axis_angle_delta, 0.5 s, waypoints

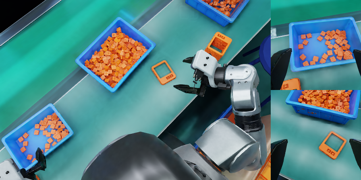R 170 -270 174, 72 36 -59, 42 -91 -3, 82. L 290 219 153, 77 -19 -61, -22 -97 3, 82. Camera 92 -10 776, 21 -20 -96, -68 -74 0

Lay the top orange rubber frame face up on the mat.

right position: 0.4 -5.1 -2.0; rotation: -0.15 -0.03 -0.99 23.9
